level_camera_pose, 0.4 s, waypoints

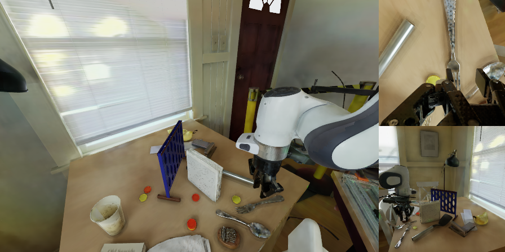R 217 435 315, 3 100 -1, 17 -1 -99, 36. Camera 537, -3 47 88, 100 6 0
R554609329503600499517499401036

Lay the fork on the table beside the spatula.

R559606331500600500522500402036
